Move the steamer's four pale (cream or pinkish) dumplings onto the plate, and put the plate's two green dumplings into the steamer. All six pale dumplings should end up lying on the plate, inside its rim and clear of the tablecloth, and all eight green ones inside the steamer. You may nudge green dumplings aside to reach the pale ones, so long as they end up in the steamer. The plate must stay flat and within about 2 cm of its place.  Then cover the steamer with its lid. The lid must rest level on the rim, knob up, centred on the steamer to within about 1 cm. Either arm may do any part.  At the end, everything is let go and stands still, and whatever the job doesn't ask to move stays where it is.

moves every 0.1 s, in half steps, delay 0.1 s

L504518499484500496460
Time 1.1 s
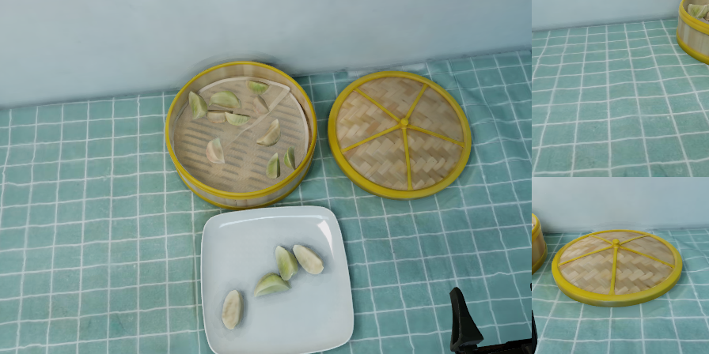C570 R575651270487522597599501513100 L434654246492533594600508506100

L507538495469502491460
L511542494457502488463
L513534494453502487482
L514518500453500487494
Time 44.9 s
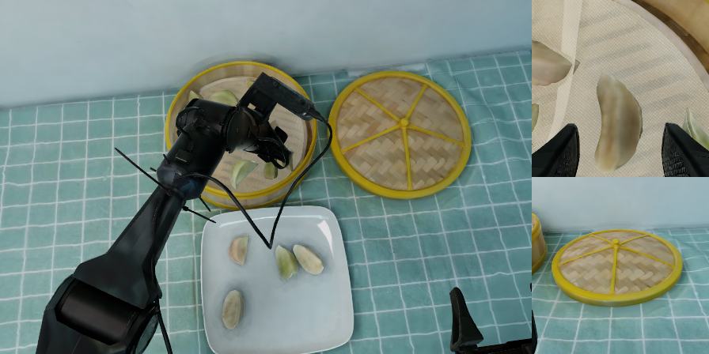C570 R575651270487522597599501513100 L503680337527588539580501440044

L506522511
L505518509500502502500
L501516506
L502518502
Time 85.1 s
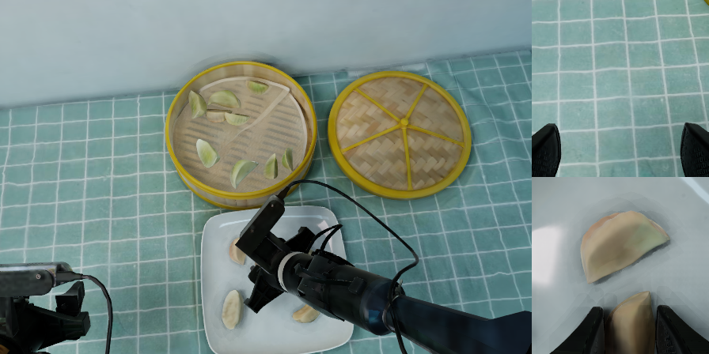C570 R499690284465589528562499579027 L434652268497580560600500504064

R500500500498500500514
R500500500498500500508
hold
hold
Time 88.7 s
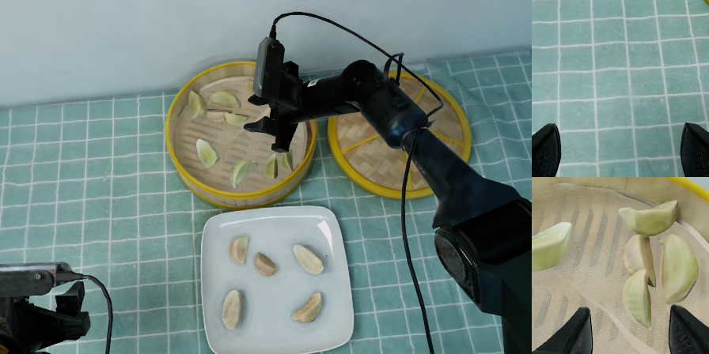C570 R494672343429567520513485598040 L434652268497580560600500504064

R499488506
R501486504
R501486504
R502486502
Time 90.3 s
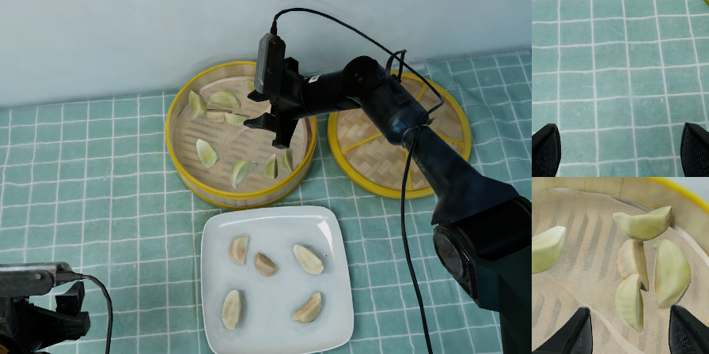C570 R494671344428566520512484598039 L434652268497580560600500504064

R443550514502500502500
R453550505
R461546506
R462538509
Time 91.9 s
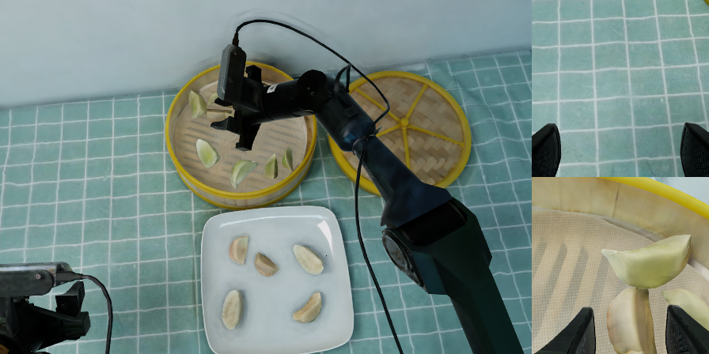C570 R479683349426564521512483598037 L434652268497580560600500504064

R497516495
R497516493
R497514493
R497512495
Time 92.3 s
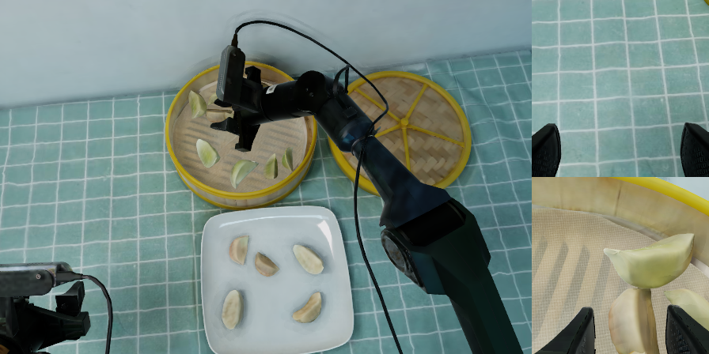C570 R479683348426565520512483598037 L434652268497580560600500504064

R498510498
R500508498
R500508498
R500508500
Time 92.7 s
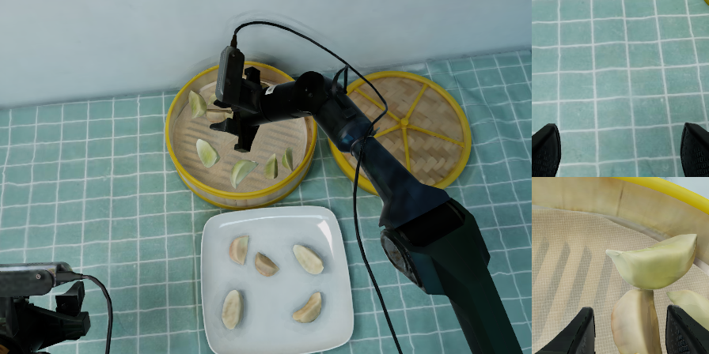C570 R478684348427565520512483598037 L434652268497580560600500504064

R500508500
R500506500
R500506498
R500506498
R500506500
R500506500
R500504500
R500504498
R500504498
R500504498
R500504498
R500504498
R502504498
R502504498498498500495
R502504498498498500495
R502502500500500500495
R502502502500500500495
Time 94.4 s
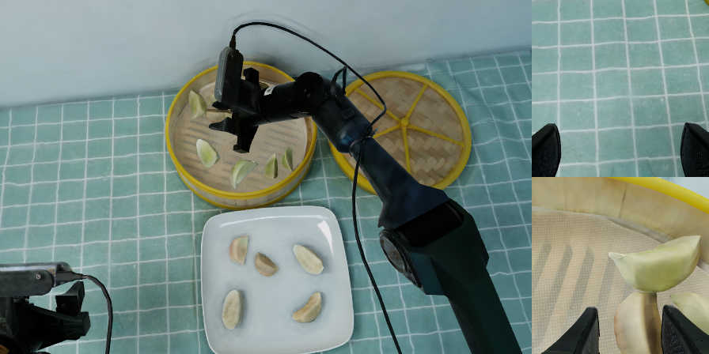C570 R478684348426565520512484598032 L434652268497580560600500504064

R504502503500500500495
R504502503500500500495
R502502502500500500495
R502500502500500500495
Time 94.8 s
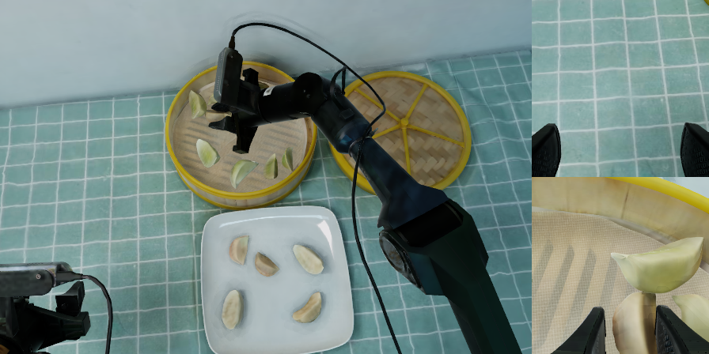C570 R478684348426565520512484598025 L434652268497580560600500504064

R500500500500500500495
R502500500500500500495
R502500500500500500495
R502500500500500500495
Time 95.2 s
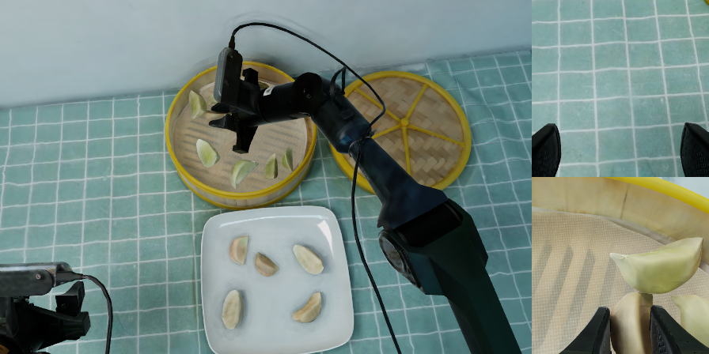C570 R478684348426565520512484598020 L434652268497580560600500504064

R502500500500500500495
R510484503500500500508
R518468505
R518470505
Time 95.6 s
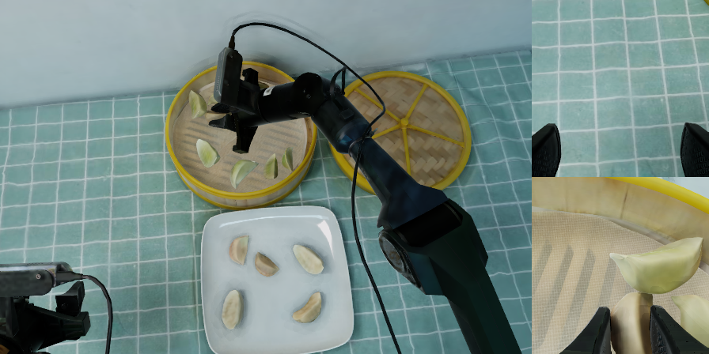C570 R478684348426565520512484598020 L434652268497580560600500504064

R515472506
R509472507
R507472507
R507472507
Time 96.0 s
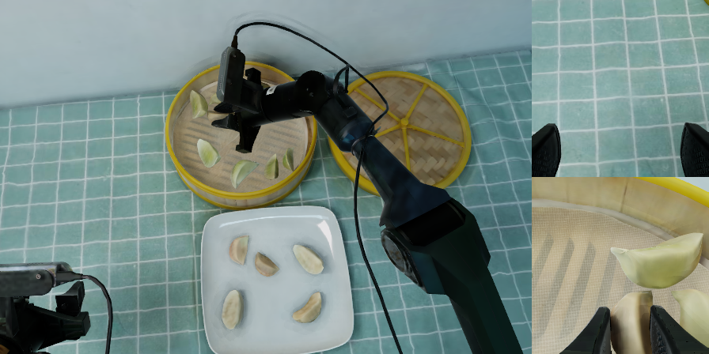C570 R479684348427565519511485598020 L434652268497580560600500504064

R507472507
R505474507
R499474506
R493476503
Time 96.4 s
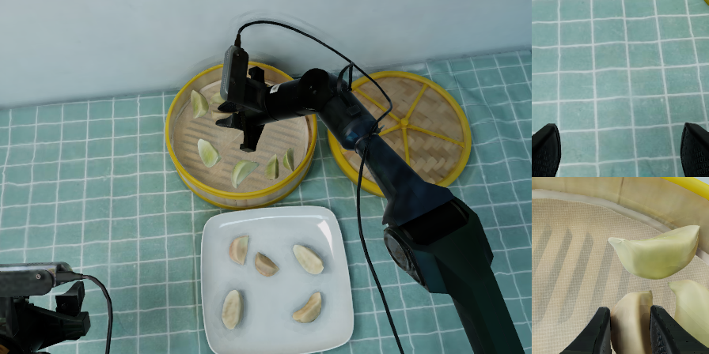C570 R481684348428566518511485598020 L434652268497580560600500504064

R492480501
R492486501
R494490501
R494492499
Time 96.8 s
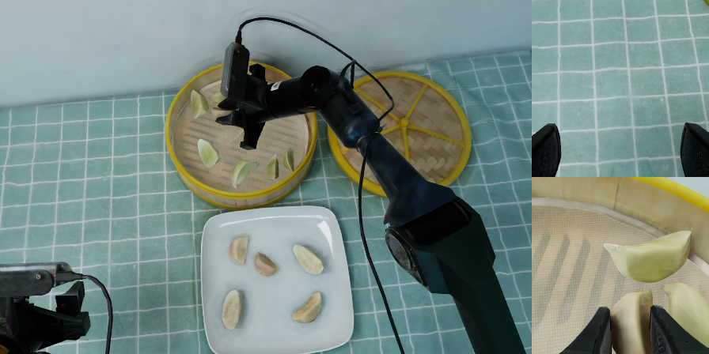C570 R481682348427566519511484598020 L434652268497580560600500504064

R494494499
R496494499
R498496502
hold
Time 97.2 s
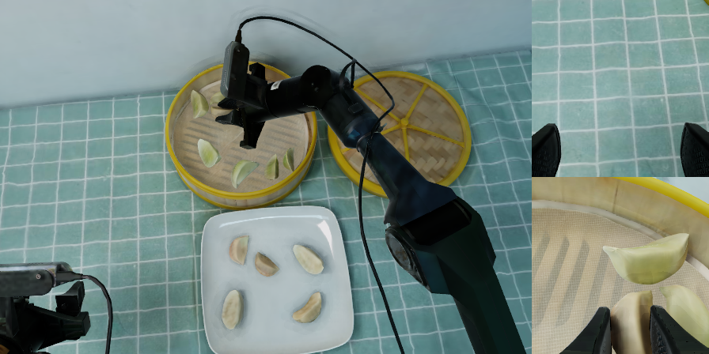C570 R481681348427566519511484598020 L434652268497580560600500504064

hold
hold
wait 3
R509474495498502498500
R518444490496506497500
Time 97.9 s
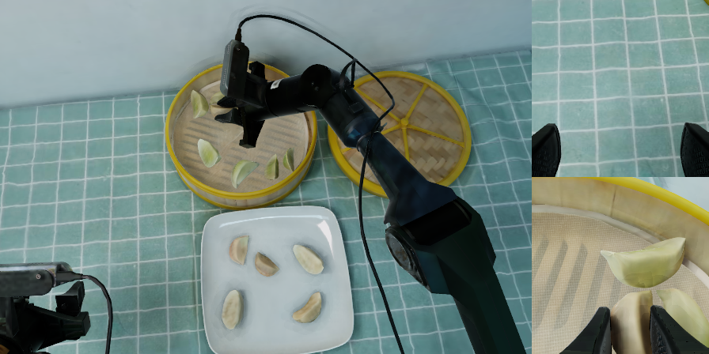C570 R481680349427565520512483598020 L434652268497580560600500504064

R530420462493512493500
R538414435490518486500
R536440420490516484500
R528464417492514487500
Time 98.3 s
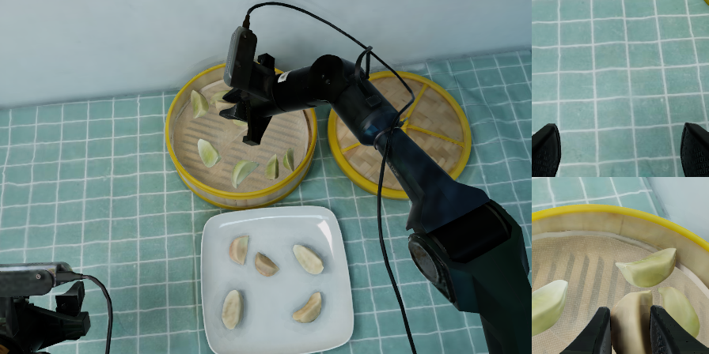C570 R485666342430568522518487598020 L434652268497580560600500504064

R526486417494512487500
R520500446496508489500
R518504448497508490500
R519506436496508489500
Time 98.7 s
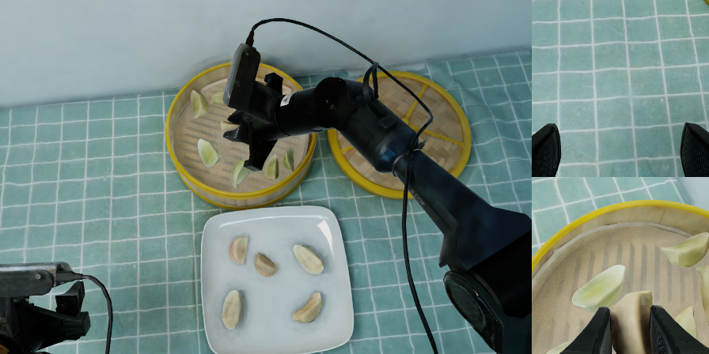C570 R487661329435573523523490597020 L434652268497580560600500504064

R523506423496508487500
R516506444497506490500
R516508444499504490500
R518514436497506490500
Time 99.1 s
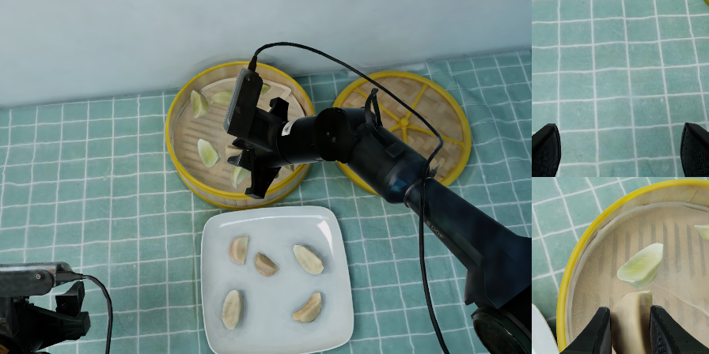C570 R490660318440576523526491596020 L434652268497580560600500504064

R522516422498506488500
R516514446499504490500
R516516444499504490500
R518518436499504490500
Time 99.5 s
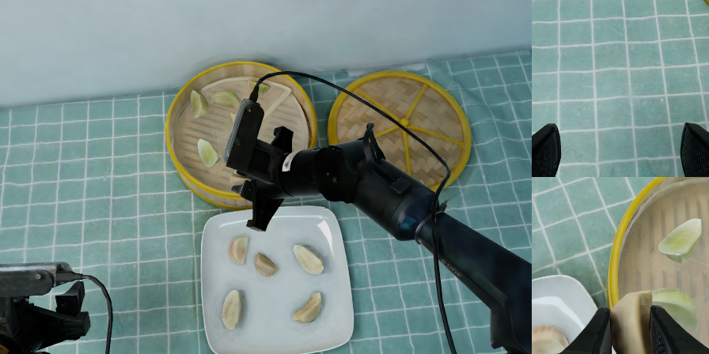C570 R492661307444580523528492596020 L434652268497580560600500504064

R522522422497506490500
R514518445499502490500
R516522446501502490500
R517526438501502490500
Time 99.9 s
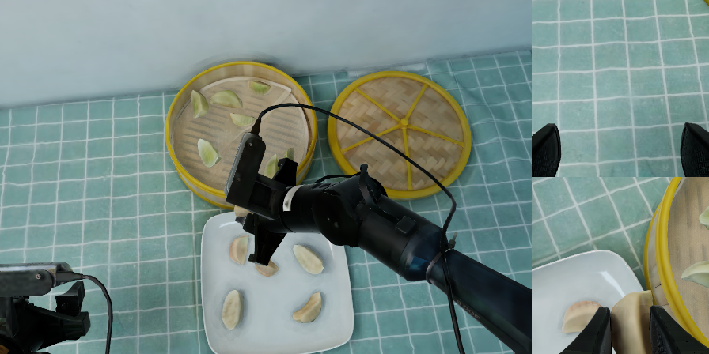C570 R493662296448582523530492595020 L434652268497580560600500504064

R521530424502502488500
R514524447501500490500
R513530449503500490500
R514538443503500490500
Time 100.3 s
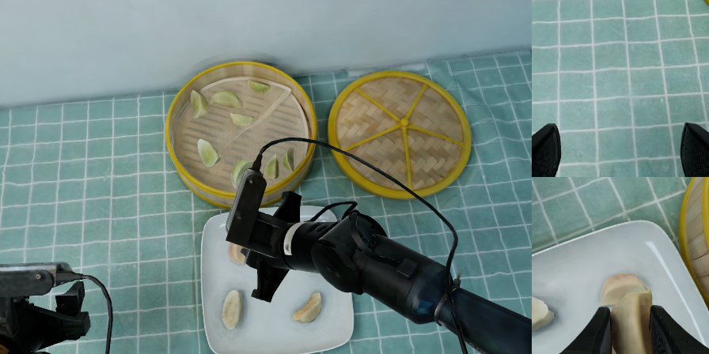C570 R495666285452585523530491595020 L434652268497580560600500504064

R518546432503502490500
R515534454503500492500
R511546465503502492500
R510554471503502492500
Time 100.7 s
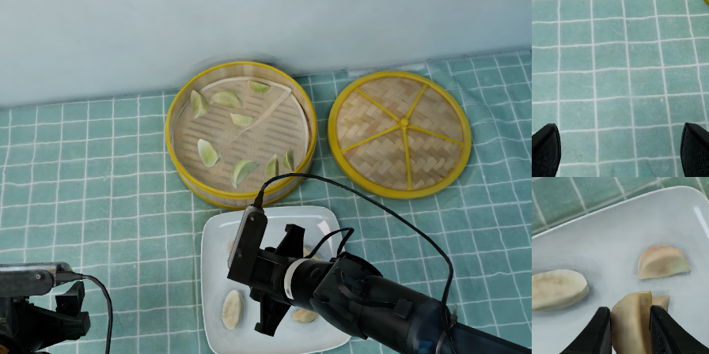C570 R497671276456587524531490594020 L434652268497580560600500504064

R510562471503504492500
R510562473503502490500
R509546483501500492500
R508542489
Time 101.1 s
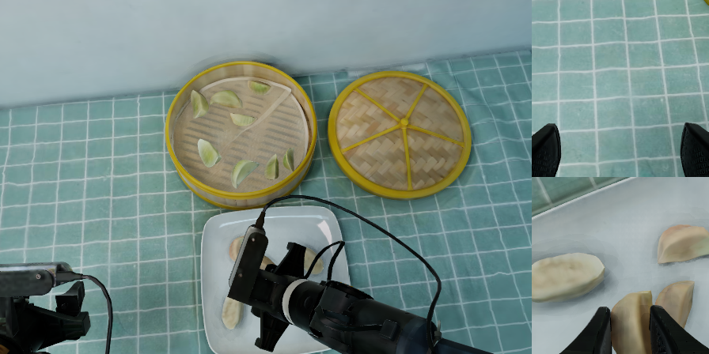C570 R498678272460588527534487593020 L434652268497580560600500504064

R507540493
R507542495501498496500
R507540495
R507536495
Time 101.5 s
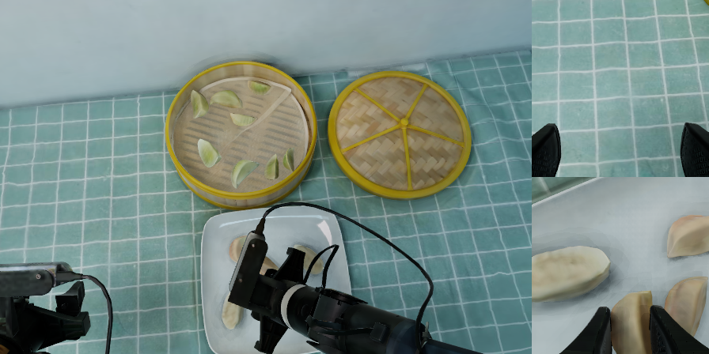C570 R498682271460588527534487593020 L434652268497580560600500504064

R507534495
R507534493501498496500
R509534493
R509528493
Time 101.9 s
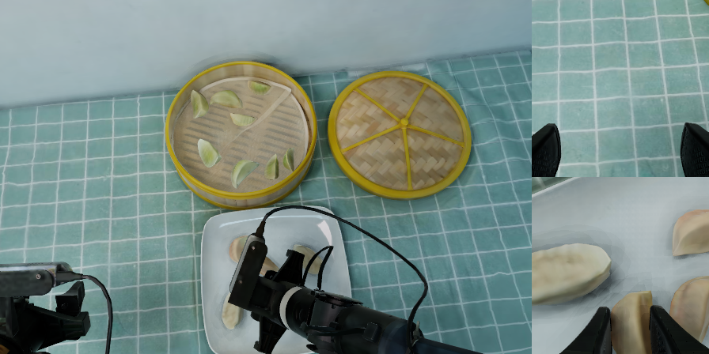C570 R498685271461588528535486593020 L434652268497580560600500504064

R509522493501496494500
R507518493501496494500
R507518493
R509518493499496496500
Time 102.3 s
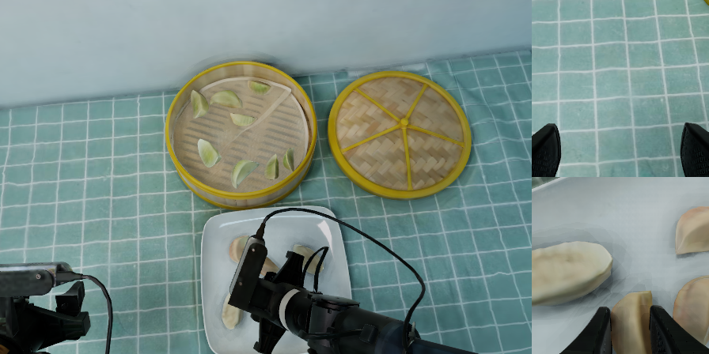C570 R498686271461587529535486592020 L434652268497580560600500504064

R509518495499496496500
R509514495
R505508497
R502504498
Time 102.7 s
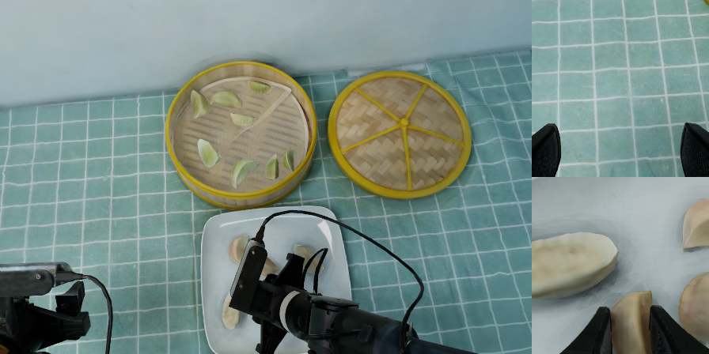C570 R499688271462588528534485593020 L434652268497580560600500504064

R502504498
R502504498
R502504498
R502504498
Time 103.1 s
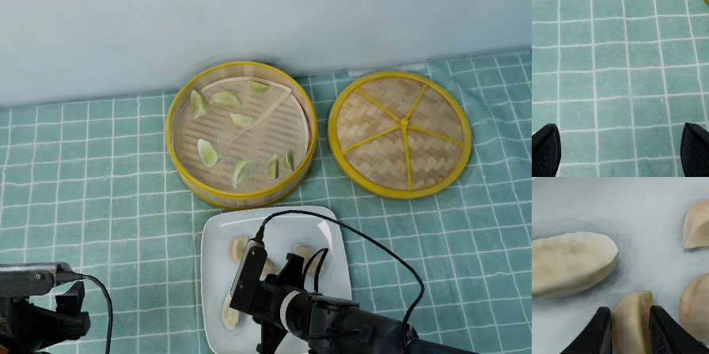C570 R499688271461588528533485593020 L434652268497580560600500504064

R502504498
R502504498
R502502498
R502502500
R504502501
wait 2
R502502498500500498517
R502502498500500498517
R500498502500500500508
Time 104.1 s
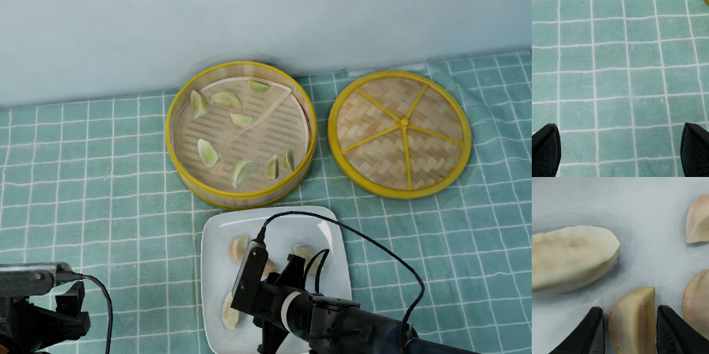C570 R499689270462588527534486593031 L434652268497580560600500504064

R495492503
R495494503
R495494503
R520458503502506502500
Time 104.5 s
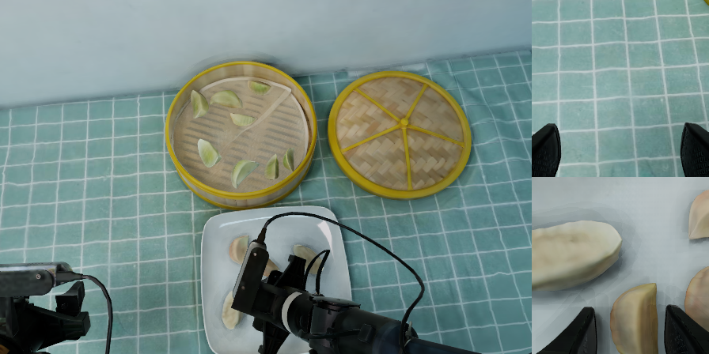C570 R500689270462589527533486593035 L434652268497580560600500504064

R544424504500510502500
R558422521499520504500
R565442538497526504500
R568458548497530504500
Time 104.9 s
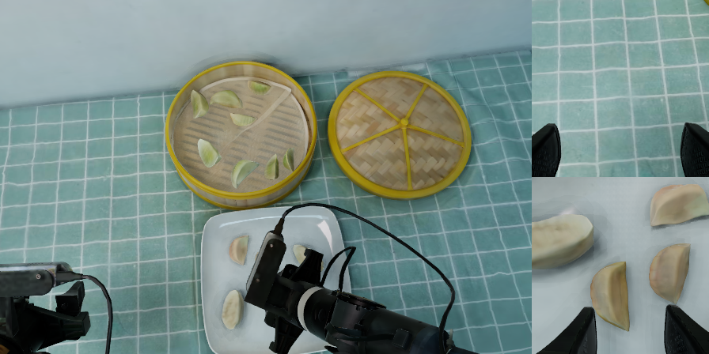C570 R505679272463588529540486591035 L434652268497580560600500504064

R546474533498520502500
R543478537497520504500
R550480548499524504500
R554478556499530506500
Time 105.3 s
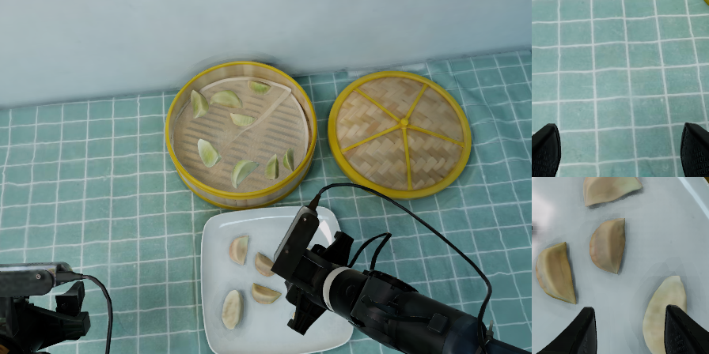C570 R514675279467589533552488585035 L434652268497580560600500504064

R558478561499532506500
R557478565499532506500
R553476564501532506500
R551472568503530508500
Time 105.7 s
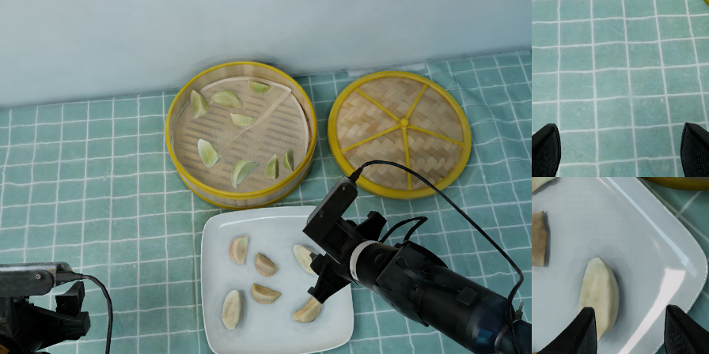C570 R524674288472589536567490574035 L434652268497580560600500504064

R550474572503532508500
R552474574503532508500
R552478574503530507500
R554482575501530506500
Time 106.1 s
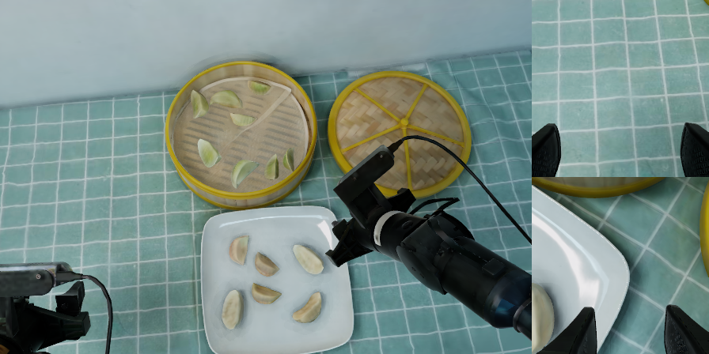C570 R533671299477588541579492561035 L434652268497580560600500504064

R554484575501530506500
R537488554501520504500
R537488554501520504500
R544488561501522504500
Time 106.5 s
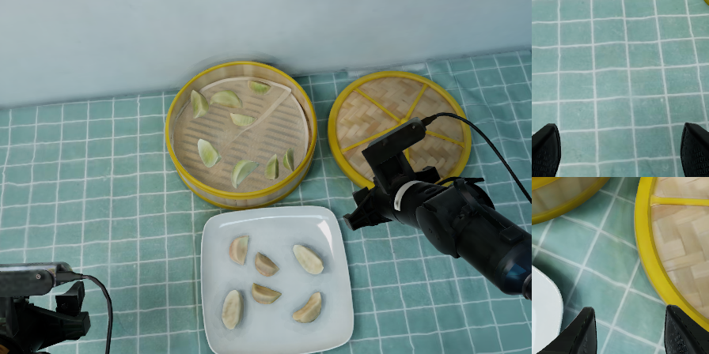C570 R541669309481588544587494548035 L434652268497580560600500504064

R552486572503526507500
R539488554503520505500
R539488554503518505500
R544488561503520507500
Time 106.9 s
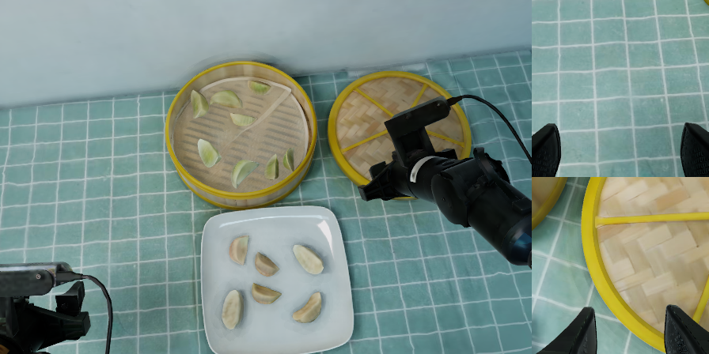C570 R548669318485587546592496538035 L434652268497580560600500504064

R551486568503524507500
R539488554503518505500
R531488547501514504500
R528490543501514504500
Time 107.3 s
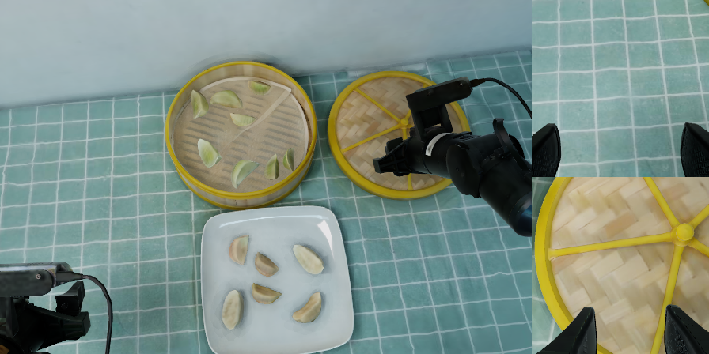C570 R555668327488587548596497528035 L434652268497580560600500504064

R528490541503514505500
R525490536503512505500
R522490531504510503500
R516490527504508503500
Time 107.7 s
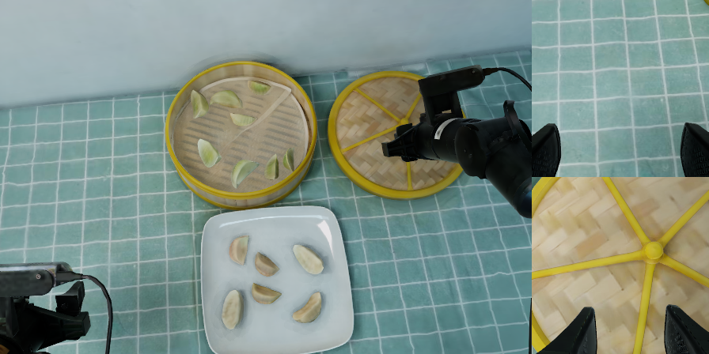C570 R559668332490587548597498522035 L434652268497580560600500504064

R515490524504508503500
R515490522502508502500
R515490522502508502500
R515490522504508503500
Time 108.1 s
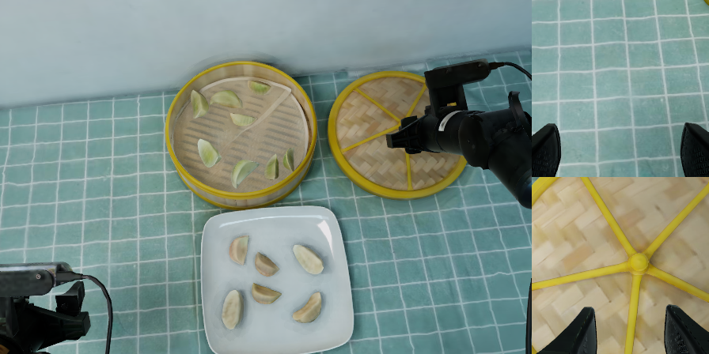C570 R561668334491587548598499520035 L434652268497580560600500504064

R512490518504506503500
R508490515504504503500
R504490513
R503492510
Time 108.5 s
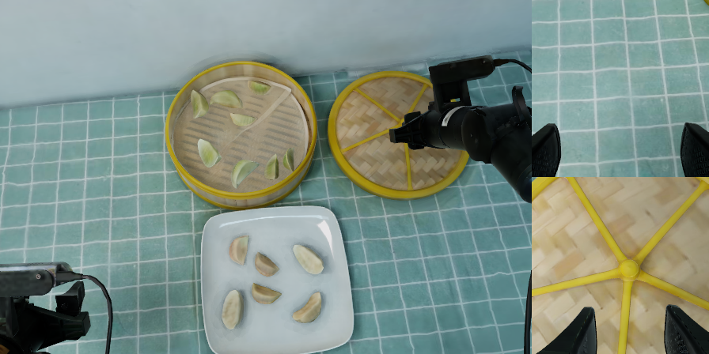C570 R563668336492587548598499518035 L434652268497580560600500504064

R503492508
R503492508
R503492508
R501494506
R499496504
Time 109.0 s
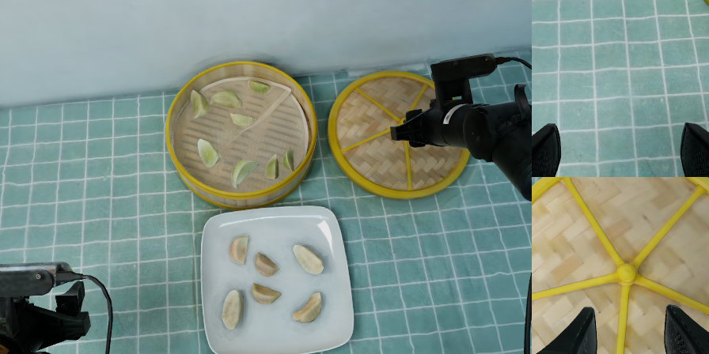C570 R563667337492587549599499517035 L434652268497580560600500504064

hold
hold
R498522516
R496540528
R495550534
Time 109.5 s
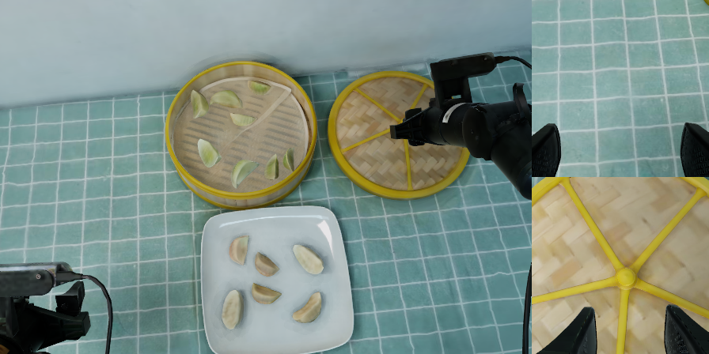C570 R563669338492587549599499517035 L434652268497580560600500504064

R497534524
R497524520
R495520518
R495522519
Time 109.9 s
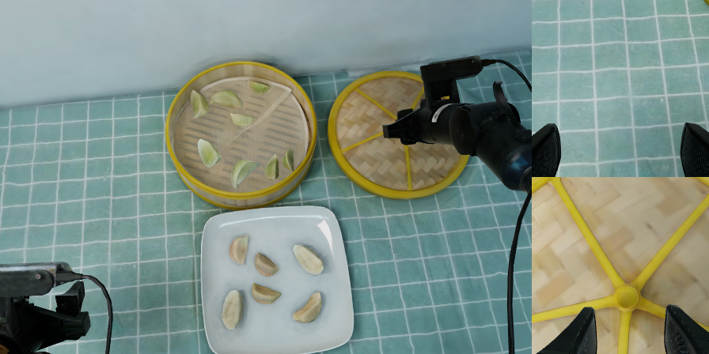C570 R562676341492587549599499517035 L434652268497580560600500504064

R496520516
R496516514
R496514512
R496512512
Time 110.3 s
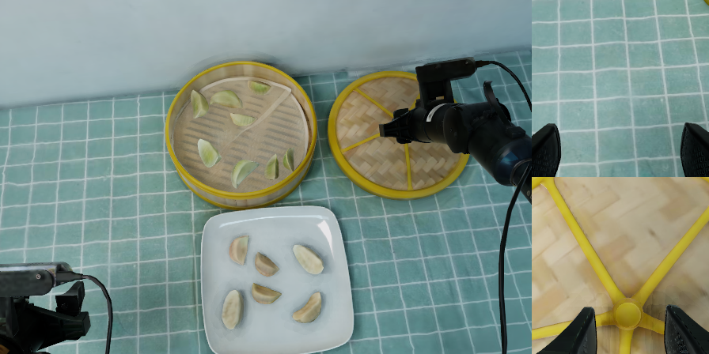C570 R562679344492587549599500517035 L434652268497580560600500504064

R496512512
R496512512
R497506508
R497502506
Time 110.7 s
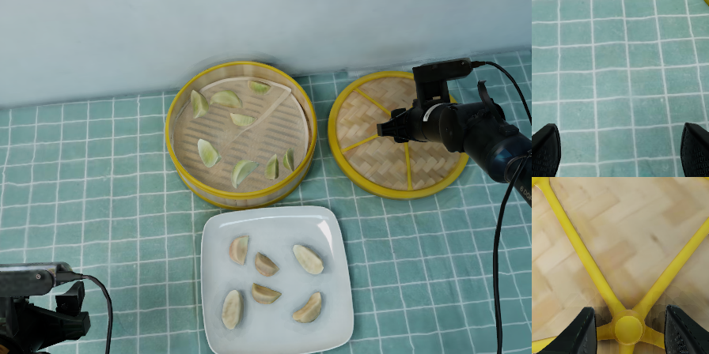C570 R562682345492587549599500517035 L434652268497580560600500504064

R497498504
R498498502
hold
hold
hold
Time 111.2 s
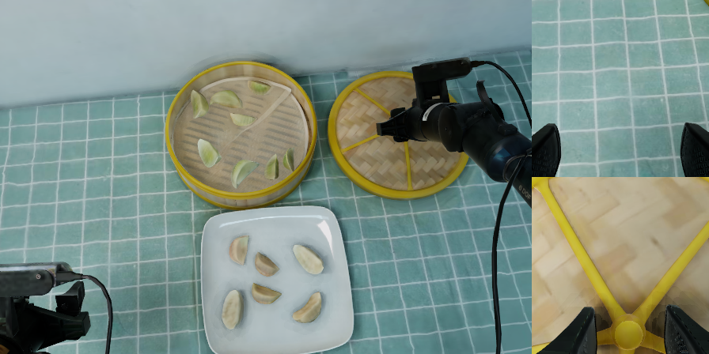C570 R562682346492587549599500517035 L434652268497580560600500504064

hold
hold
R498500498500500500465
R498500500500500500465
